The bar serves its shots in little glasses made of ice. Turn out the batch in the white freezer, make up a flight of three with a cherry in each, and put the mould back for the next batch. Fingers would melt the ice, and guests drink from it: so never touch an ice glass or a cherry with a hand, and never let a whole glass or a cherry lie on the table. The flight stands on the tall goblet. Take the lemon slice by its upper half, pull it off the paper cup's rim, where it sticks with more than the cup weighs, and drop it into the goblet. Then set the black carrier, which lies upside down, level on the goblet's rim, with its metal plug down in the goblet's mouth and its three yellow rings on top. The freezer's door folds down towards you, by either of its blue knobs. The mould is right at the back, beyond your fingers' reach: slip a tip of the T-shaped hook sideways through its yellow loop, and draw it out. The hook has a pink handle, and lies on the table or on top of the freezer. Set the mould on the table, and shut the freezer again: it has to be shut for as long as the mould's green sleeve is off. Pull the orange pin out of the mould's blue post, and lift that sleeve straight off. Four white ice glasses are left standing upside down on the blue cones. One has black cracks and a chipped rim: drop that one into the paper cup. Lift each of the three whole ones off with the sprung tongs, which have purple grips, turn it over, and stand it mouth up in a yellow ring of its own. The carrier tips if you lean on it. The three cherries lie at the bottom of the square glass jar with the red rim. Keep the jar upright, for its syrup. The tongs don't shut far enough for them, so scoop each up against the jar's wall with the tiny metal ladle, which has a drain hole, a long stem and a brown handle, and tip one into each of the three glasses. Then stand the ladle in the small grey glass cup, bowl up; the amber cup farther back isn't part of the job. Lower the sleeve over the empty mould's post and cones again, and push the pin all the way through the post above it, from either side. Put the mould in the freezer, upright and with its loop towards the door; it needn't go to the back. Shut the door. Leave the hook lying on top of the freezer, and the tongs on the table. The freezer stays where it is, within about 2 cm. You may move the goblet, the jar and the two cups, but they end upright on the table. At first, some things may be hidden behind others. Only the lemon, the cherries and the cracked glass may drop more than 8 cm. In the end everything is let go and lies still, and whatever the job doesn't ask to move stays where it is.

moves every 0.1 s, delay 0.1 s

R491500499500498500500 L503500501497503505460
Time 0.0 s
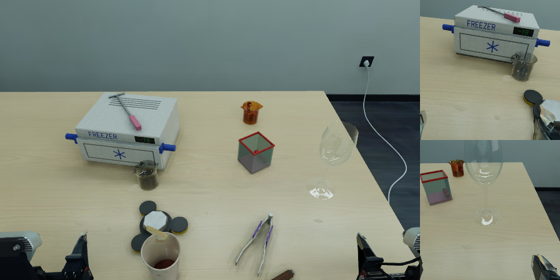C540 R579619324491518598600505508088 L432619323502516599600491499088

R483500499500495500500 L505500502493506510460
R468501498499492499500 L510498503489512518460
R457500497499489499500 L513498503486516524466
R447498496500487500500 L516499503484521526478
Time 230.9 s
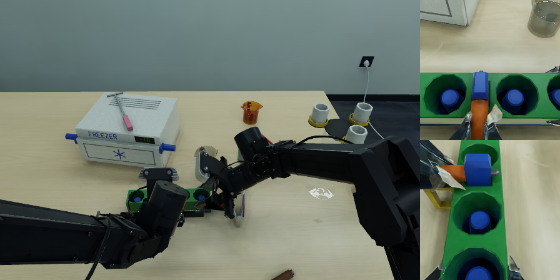C540 R492645364419559497497501600042 L475638358499558582600500502013

R500500500500500500525 L501500500500501499524
R500500500500500500525 L501500500500501499524
R500500500500500500520 L501500500500500499519
R496494500500499503500
R496492500501498504500
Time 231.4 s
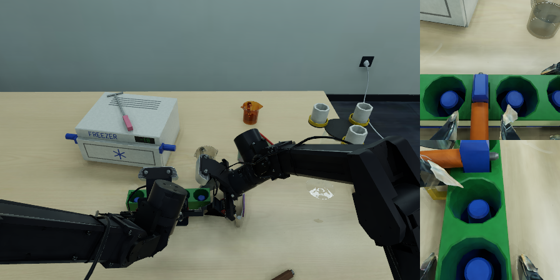C540 R493648364422562498499502600064 L475638358500558582600499501035

R495491501501498504500
R495491501501498505500
R495491501502498505500
R495490501502498505500
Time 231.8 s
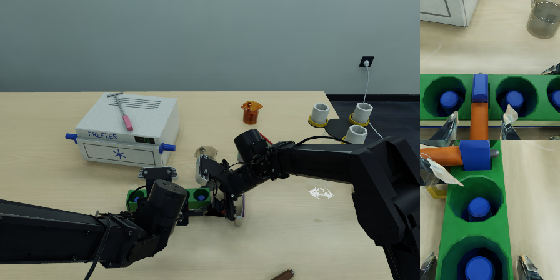C540 R493648363422563497499503600064 L475638358500558582600499501035

R497485501502498505500 L499495492
R498478502502498505500 L499490485
R501469501502498505500 L494482476499498498500
R502459502503498505500 L489479471499496496500
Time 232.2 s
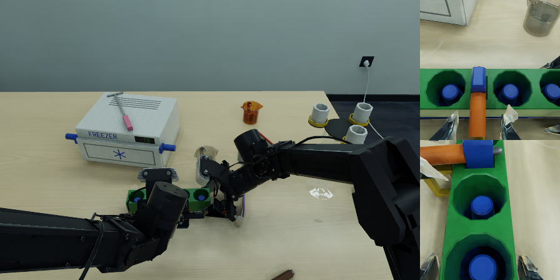C540 R494647362423563496498504600064 L475635353501558581600497501035

R501460502503498505500 L467480485497490488500
R500467501502498505500 L448484501495485481500
R498478500501498505500 L439489519494483477500
R497484500502498506500 L443494526494485476500
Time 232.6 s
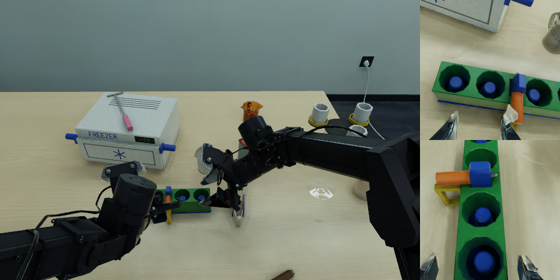C540 R496639363423563497499504600064 L461627351498560580597481516035

R495485501503498506500 L447496532494486475500
R495484501503497506500 L449495536495486475500
R495484502503497506500 L450497538495486475500
R494484501503498506500 L451497539495485475500
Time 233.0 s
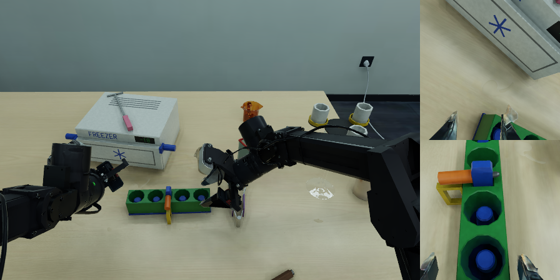C540 R496639363423564497499504600064 L435626366500565576577452541035

R494485501502498506500 L453497541495485474500
R495485501502498506500 L453497542495485474500
R495485502502498506500 L456498543495485474500
R495485501502498506500 L458498544495485473500
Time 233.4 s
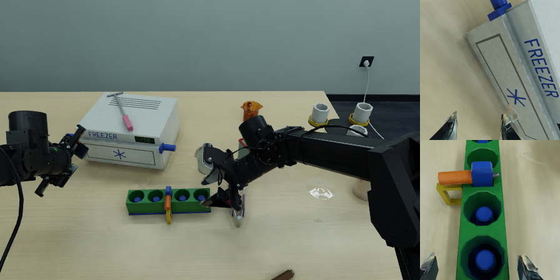C540 R496639363423564497499504600064 L415625383504568573548434558035

R494485501502498506500 L466498543495487474500
R494485501502498506500 L474499541495488476500
R495485501502498506500 L486500531496491481500
R495485501502498506500 L496500521497494486500
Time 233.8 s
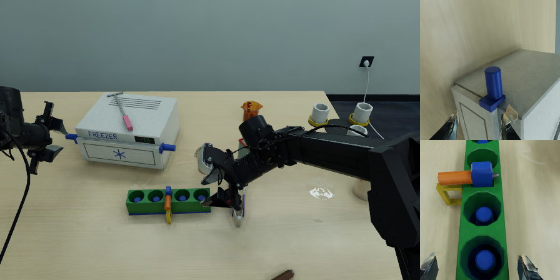C540 R496639363423564497499503600064 L402625399511569571517428567035

R494485501502498506500 L499499510498497493500
R494485501502498506500 L498498503499498499500
R495485501502498506500 L499498499
R495485501502498506500
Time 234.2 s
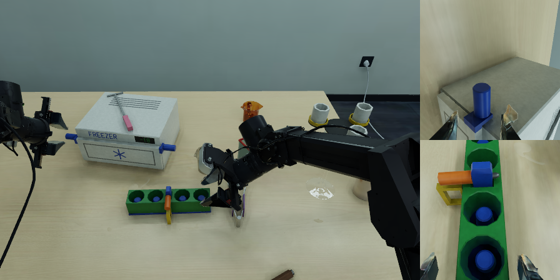C540 R496639363423564497499503600064 L402625402512570571511428569035

R495485501502498506500 L501498500
R494485501502498506500 L501498500
R494485501502498506500 L501498500
R495487501502498505500 L500498499
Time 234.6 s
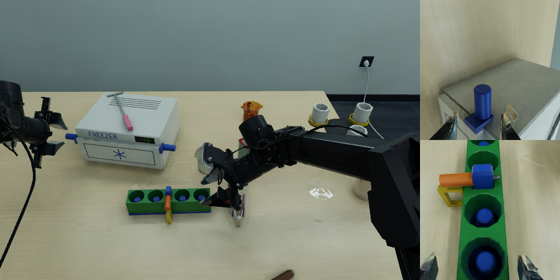C540 R496638363422563496498503600064 L402625402511570571511429569035

R496488501502498505500 L501498499
R496488501502498505500 L501498500
R496488501502498504500 L500498500
R496488501502499504500 L500498500
R496489501502499504500 L500498500
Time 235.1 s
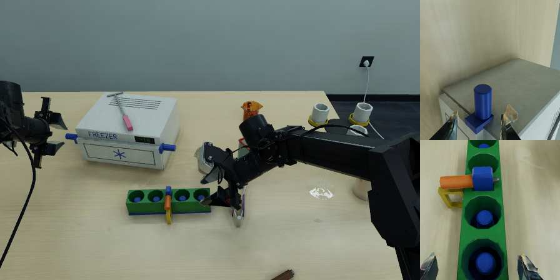C540 R495638363422562496498503600064 L402625402511570570511429569035

R496490501502499504500 L500498500
R497491501502498504500
R497490501502498504500
R496490500501499504500
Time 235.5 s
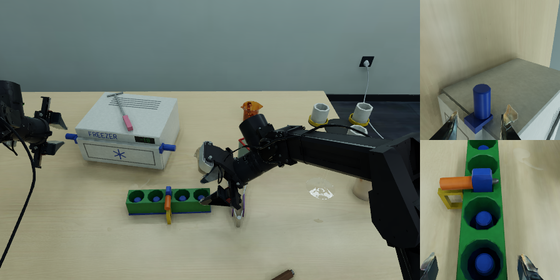C540 R495637363422562497498503600064 L402625402511570570511429569035

R496490500501499504500
R496490501501498504500
R497490501502498504500
R496491500502498504500
R496492500501499504500
R497491500501499504500
R497491500501498504500
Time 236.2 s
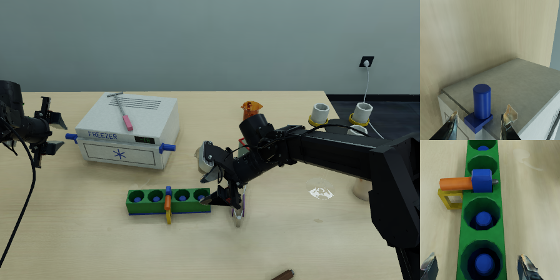C540 R495637363422562497498503600064 L402625402511570570511429569035

R496491500502498504500
R496490500501498504500
R496490501501499504500
R496491500501499504500 L501504504
R496491500502498504500 L502508509
R497491501502498504500 L503513513
R497491501502498504500 L504516515
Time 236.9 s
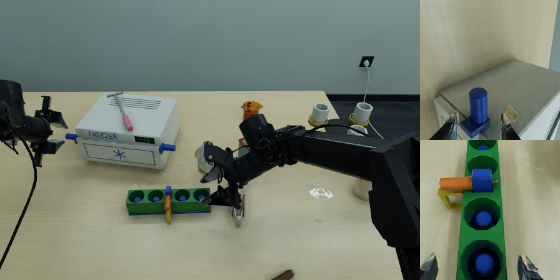C540 R495637363422562497498503600064 L402627404512570571512428569035

R496490500501499504500 L503514514
R496490500501499504500 L502511512
R496491500501498504500 L500507507
R497491501502498504500 L500504503
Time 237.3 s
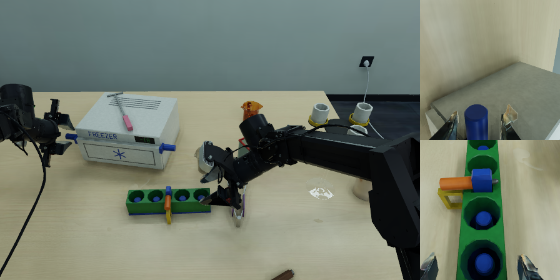C540 R495637363422562497498503600064 L403631408513570570512429569035

R496490500502498504500 L499502502
R496491500501499504500 L499502502
R496491500501499504500 L500502501
R497490501502498504500 L500502501
R497490501502498504500 L499503501
R496490500501498504500 L500503501
R496490500501498504500 L500502501
R496490500501499504500 L499502501
R496491500501499504500 L500503501
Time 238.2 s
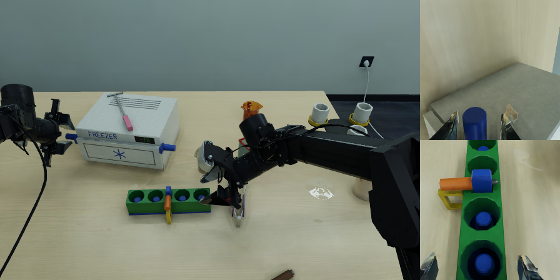C540 R495637363422562497498503600064 L403631408512570571512428569035

R496491500502498504500 L500503501
R497491501502498504500 L500503501
R497491501502499503500 L500503501
R496491500501498503500 L500503501
R497491501501499504500 L500502500
R497491501502499504500 L500502500
R496492500502498504500
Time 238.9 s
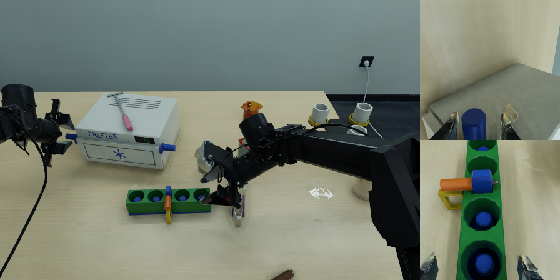C540 R495637363422562497498503600064 L403631409512570571511428569035

R496491500502498504500
R496490501502499504500
R496490501501499504500
R497490501501498503500
R497490500502498503500
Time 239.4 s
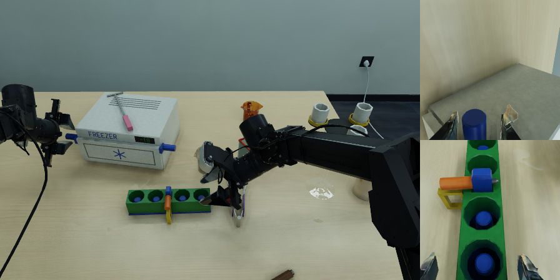C540 R495637363422562497498503600064 L403631409512570571511428569035

R496491500502499504500
R497493500501499504500
R497491502502499504500
R499481501502501505500 L499500500500500500476
